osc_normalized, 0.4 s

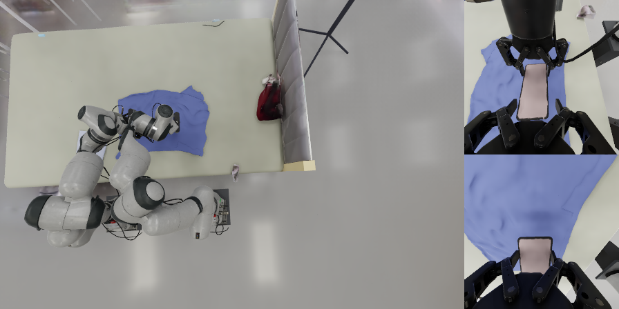R 499 -20 127, 1 40 -91, -100 1 -1, 77. L 491 62 168, -1 -41 -91, -100 0 1, 89. Camera 183 -469 1315, 10 0 -100, -6 -100 -1

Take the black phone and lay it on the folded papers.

[0.000, 0.000, 0.000, 0.000, 0.000, 0.000, 0.18, -0.001, -0.024, -0.052, 0.005, 0.008, -0.007, -1.00]
